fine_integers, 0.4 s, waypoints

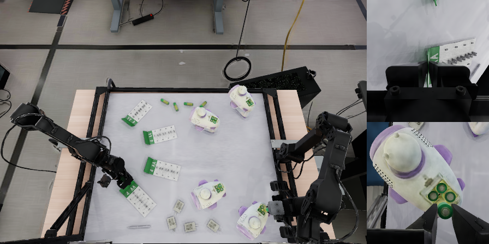R -240 -307 173, -2 35 -94, 100 5 0, 13. L -124 257 31, -38 -43 -82, -55 -61 57, 2. Camera -287 16 1031, 42 0 -91, 1 -100 1
-23977,-30721,17347,-19687,-20784,-3587,1301,-12430,25667,3137,23867,-9152,-2898,185

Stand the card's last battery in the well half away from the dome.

-23959,-30719,16864,-19693,-20814,-3557,0,-12420,25689,3121,23867,-9152,-2898,0
